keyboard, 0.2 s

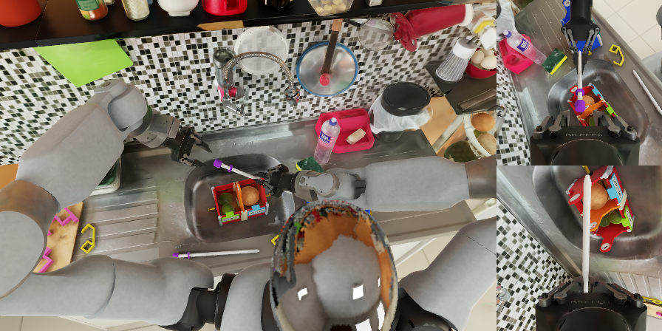R 20 817 490, -65 61 46, -29 36 -88, 9. L -112 710 488, 49 85 18, -29 36 -89, 39. Camera 1127, 0 84 55, 100 0 0

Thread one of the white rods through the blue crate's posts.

R> f1 s1 x9 L> d7 f13 w6 x1
